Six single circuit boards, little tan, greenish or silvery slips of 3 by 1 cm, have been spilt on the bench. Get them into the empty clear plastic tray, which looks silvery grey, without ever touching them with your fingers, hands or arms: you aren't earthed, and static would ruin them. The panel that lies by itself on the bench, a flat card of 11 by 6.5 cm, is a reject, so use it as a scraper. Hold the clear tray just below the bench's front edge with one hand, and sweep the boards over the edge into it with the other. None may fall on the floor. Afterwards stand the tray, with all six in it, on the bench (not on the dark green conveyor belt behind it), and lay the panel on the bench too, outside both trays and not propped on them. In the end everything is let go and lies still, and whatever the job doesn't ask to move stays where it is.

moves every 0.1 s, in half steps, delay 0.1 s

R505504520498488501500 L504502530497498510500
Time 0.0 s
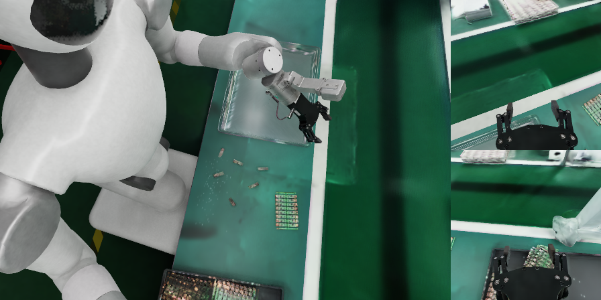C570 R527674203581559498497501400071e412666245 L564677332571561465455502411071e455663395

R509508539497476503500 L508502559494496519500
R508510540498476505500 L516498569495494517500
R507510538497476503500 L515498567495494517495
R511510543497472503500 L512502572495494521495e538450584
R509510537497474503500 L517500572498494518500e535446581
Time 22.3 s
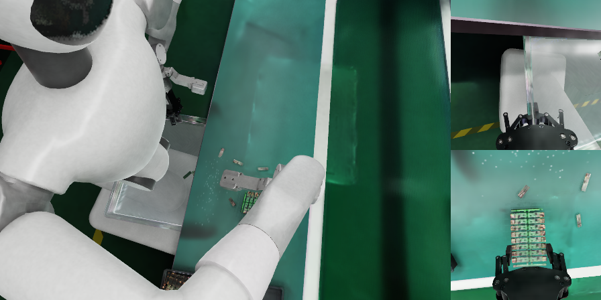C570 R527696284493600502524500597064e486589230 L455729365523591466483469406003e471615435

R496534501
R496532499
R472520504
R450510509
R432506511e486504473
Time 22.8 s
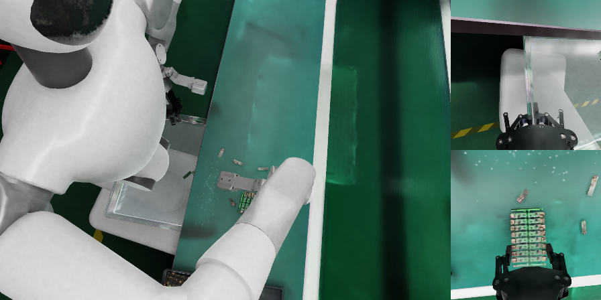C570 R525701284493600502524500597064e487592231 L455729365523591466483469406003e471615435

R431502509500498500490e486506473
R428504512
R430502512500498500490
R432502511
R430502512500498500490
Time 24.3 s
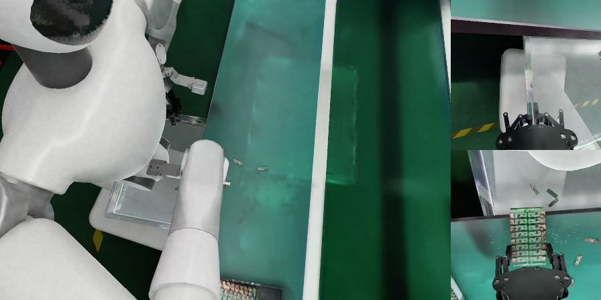C570 R484699293493600502520500598064e483592223 L455729365523591466483469406003e471615435

R576496516498502494490
R549498513
R549498513
R560496515499502496490
R574496518500504494490
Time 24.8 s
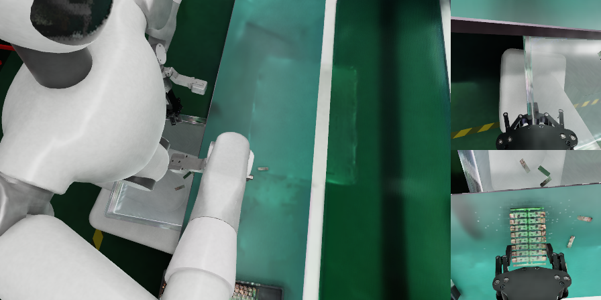C570 R497698295495600501521500598064e485592227 L455729365523591466483469406003e471615435

R547498513
R546498511e512494528
R558498516499500498490e514496535
R578496517497502492490
R549498513
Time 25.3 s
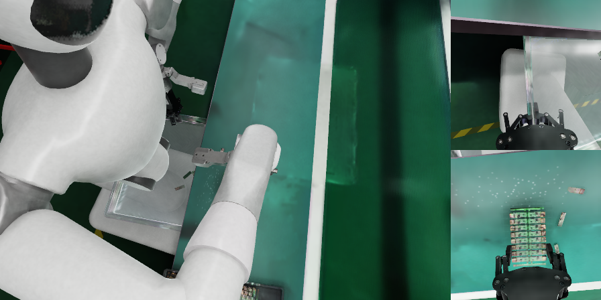C570 R512697299498600501522500598064e488591233 L455729365523591466483469406003e471615435

R547498513
R560498515499502498490
R572496519498502494490
R545500514
R546498516e507520525
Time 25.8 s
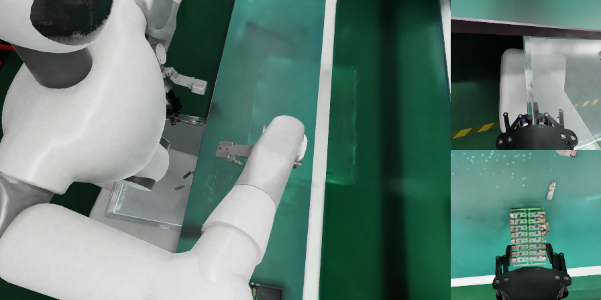C570 R528697303502600499523500597064e491593242 L455729365523591466483469406003e471615435

R561498517499502498490
R569498520501504496490
R545500514
R538500512
R537500510499500498490
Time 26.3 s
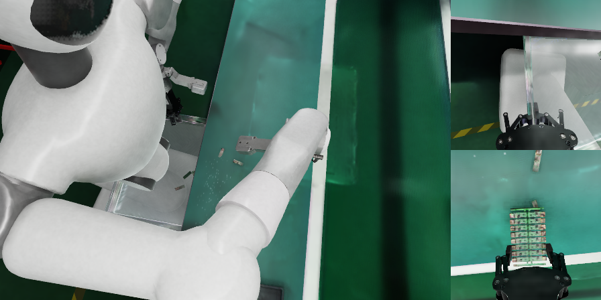C570 R540696306504600499524500597064e493597249 L455729365523591466483469406003e471615435

R536498511
R527498510499502498490
R522498507
R517500507
R515500505
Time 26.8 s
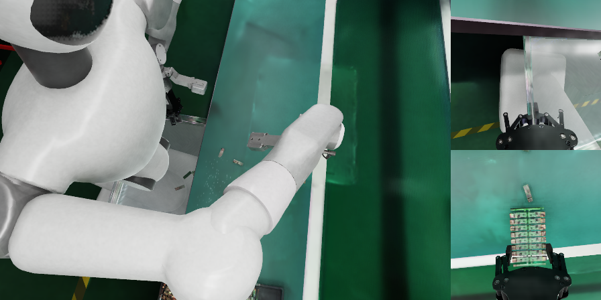C570 R548696308505600498525500597064e493599255 L455729365523591466483469406003e471615435

R509504507502502499490
R509504507e496524501
R510500505
R507502508
R503504508
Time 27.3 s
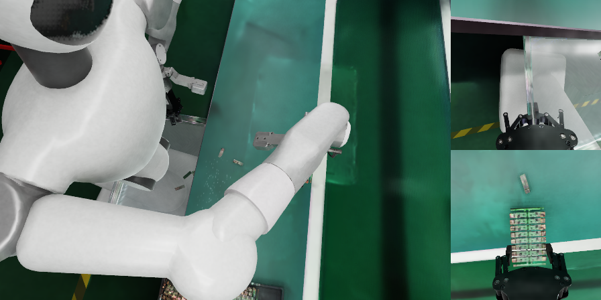C570 R552695308507600497525501597064e493607256 L455729365523591466483469406003e471615435

R496506508
R497504503e502492499
Re504484499
R504498499
hold
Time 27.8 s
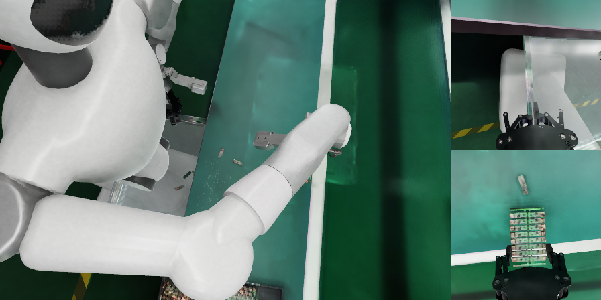C570 R553696309506600498525500597064e492612256 L455729365523591466483469406003e471615435

R497502503e502488499
Re504482499
R507496495
hold
R495504504e502490499
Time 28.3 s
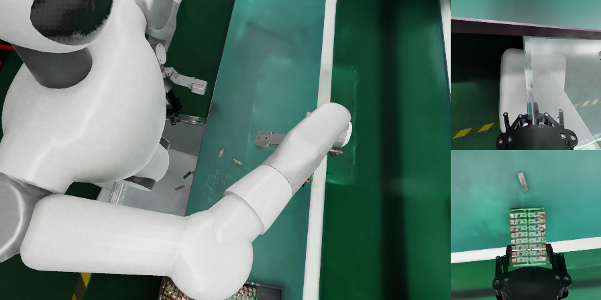C570 R553695309507600498525500597064e492612256 L455729365523591466483469406003e471615435

Re504482499
R503498497e504484499
Re502488499
hold
hold
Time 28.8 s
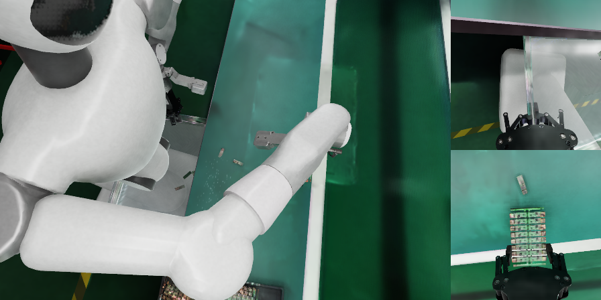C570 R553695309507600498525500597064e492612256 L455729365523591466483469406003e471615435

Re502490499
Re504486499
Re504484499
Re504486499
Re504486499
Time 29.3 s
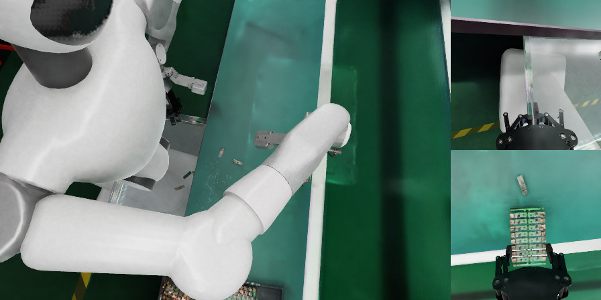C570 R552696309506600498525500597064e492613256 L455729365523591466483469406003e471615435

R499510496
R495522491500504500490
R493532492
R492534496e501496502
R470524504e502488489
R453508506498498501490
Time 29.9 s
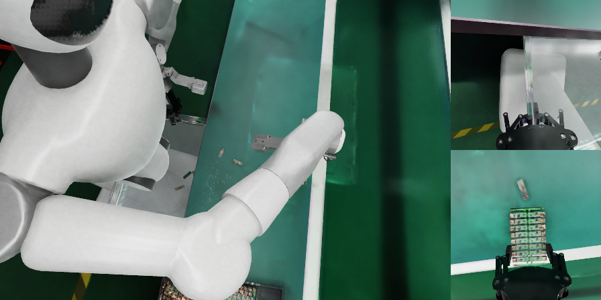C570 R550701309506600499528499596064e491614255 L455729365523591466483469406003e471615435

R436506510500500506490
R433506509500504506490
R430506512502508506490
R428506512502512506490e499482473
R430506512502514506490e501478478
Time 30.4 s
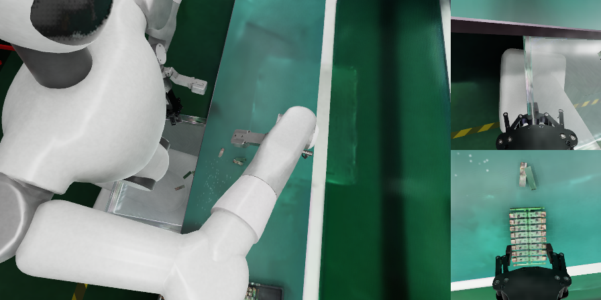C570 R535703312502600499532500595064e490613249 L455729365523591466483469406003e471615435

R437504507501516502490
R436504516501514504490
R432506524502508506490
R435508531502500506490e505488509
R436508535503494508490e506484517
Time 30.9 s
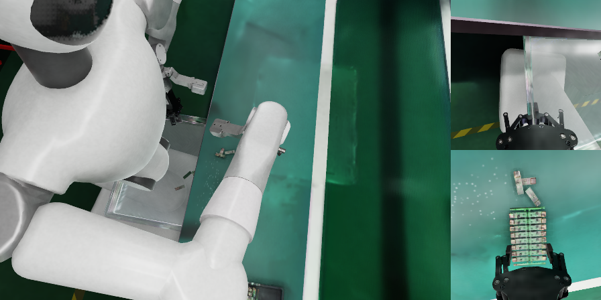C570 R518704317498600501542500591064e490612246 L455729365523591466483469406003e471615435

R444504534501488504490
R443504537501484504490
R439506536501482504490
R436506535501482504490
R440504529501486502490e504494524
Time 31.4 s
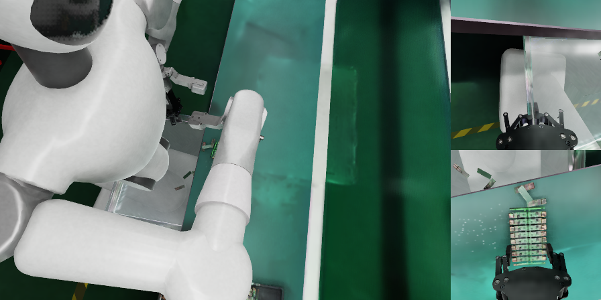C570 R505705325495600502533500595064e491611250 L455729365523591466483469406003e471615435

R447504523501486502490e504490524
R457502515498490501490
R462502511498494501490
R475482507
R488464502
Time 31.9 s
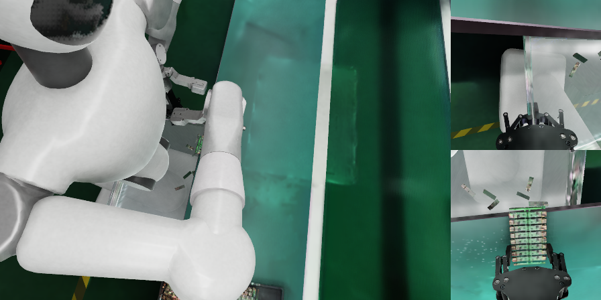C570 R492705330493600501523500597064e492610254 L455729365523591466483469406003e471615435

R510474475502502506490
R523494443505506513490
R526502440505508513490
R526502442505508513490e492480452
R524502443505506513490e494476458
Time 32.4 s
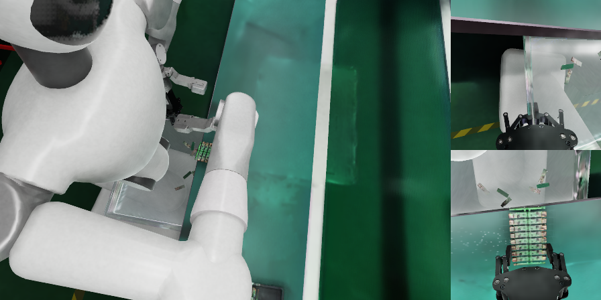C570 R494702322484599505525500597064e491608245 L455729365523591466483469406003e471615435

R532502440501508510490
R518502466500506506490
R512502473500504506490
R507502472502502506490
R510504469502504506490e498480488
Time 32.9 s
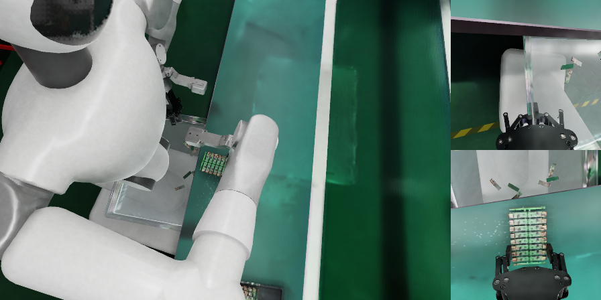C570 R499702312477597507528500596064e489605239 L455729365523591466483469406003e471615435

R508502476500504506490e501478496
R514500478
R507500485501500502490
R504502486501500504490
R505502485
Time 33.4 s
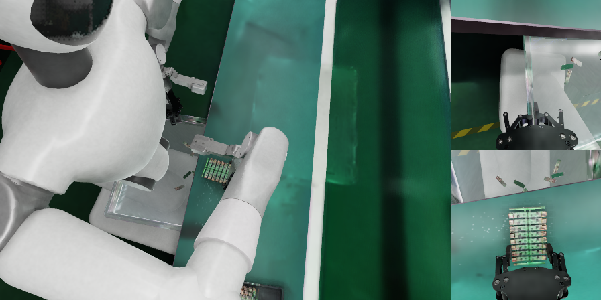C570 R500703307473596509530500595064e489602237 L455729365523591466483469406003e471615435

R504502486499502504490e503484501
R504502486e503482501
R507500489
hold
hold
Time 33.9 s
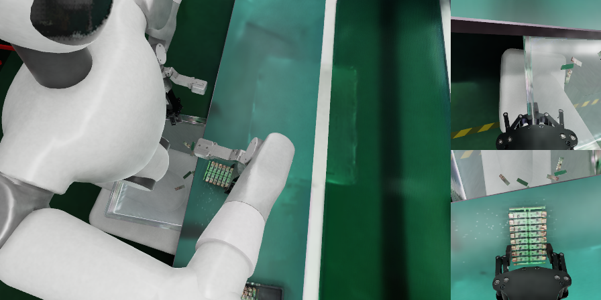C570 R501703305471595509531500595064e489600236 L455729365523591466483469406003e471614435

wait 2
R496504501 L504500530
R494510502499502498490 L508500559
R492514503 L510502583
R492510503 L506502553
R496512501 L506502553
